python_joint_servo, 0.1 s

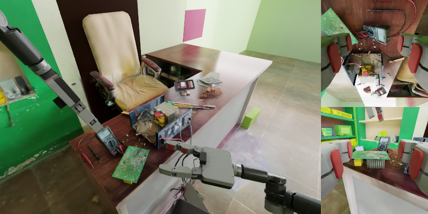R joints -70 73 -144 50 -28 56 -137, 479 -17 116, 24 97 0, 97 -24 -1, 106. L joints -41 86 130 -20 -46 -105 56, 568 296 226, 22 -22 -95, 71 70 0, 105. Torso joints 79. Base. Camera 73 2 651, 82 0 -58, 0 -100 0
right.servo_j([-1.229, 1.276, -2.506, 0.873, -0.480, 0.979, -2.390])
right.gripper.move(0.106)
left.servo_j([-0.723, 1.501, 2.271, -0.356, -0.800, -1.833, 0.985])
left.gripper.move(0.105)
torso.move(0.079)
base.move(0.000, 0.000, 0.000)

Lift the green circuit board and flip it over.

right.servo_j([-1.222, 1.308, -2.506, 0.808, -0.477, 1.004, -2.417])
right.gripper.move(0.105)
